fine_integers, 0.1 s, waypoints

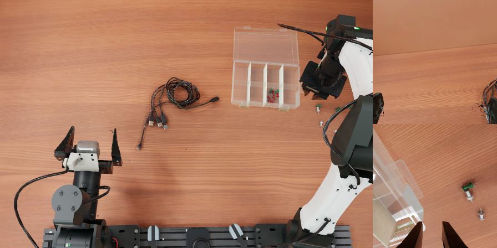R 378 -323 68, -6 1 -100, -50 -87 2, 18. L 244 240 173, 100 -3 -9, -4 -99 -13, 93. Camera 43 19 881, 30 1 -96, -1 -100 -1
37773,-32270,6782,30262,-8124,-1007,1842,24419,23975,17346,-22609,1841,-20740,9320

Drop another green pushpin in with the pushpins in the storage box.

36283,-37936,7609,29040,-11776,-427,1763,24421,23979,17363,-22603,1837,-20747,9320
